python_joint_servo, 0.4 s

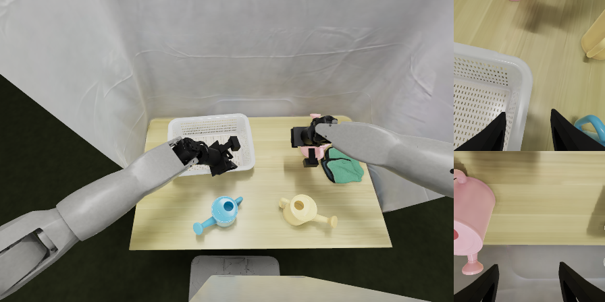R joints -52 -51 87 95 70 26 47, 571 -212 197, 37 2 -93, -5 100 0, 54. L joints 24 43 -59 -96 25 28 31, 479 39 188, 15 -67 -72, -95 -30 8, 41. Torso joints -100. Base. Head 0 64. Camera 164 64 926, 44 -1 -90, 1 -100 1
right.servo_j([-0.904, -0.893, 1.517, 1.659, 1.217, 0.447, 0.824])
right.gripper.move(0.054)
left.servo_j([0.415, 0.755, -1.029, -1.672, 0.432, 0.489, 0.544])
left.gripper.move(0.041)
torso.move(-0.100)
base.move(0.000, 0.000, 0.000)
head.move(0.000, 1.113)

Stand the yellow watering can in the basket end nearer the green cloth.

right.servo_j([-0.895, -0.947, 1.519, 1.682, 1.251, 0.421, 0.786])
right.gripper.move(0.055)
left.servo_j([0.491, 0.709, -1.130, -1.665, 0.335, 0.437, 0.666])
left.gripper.move(0.040)
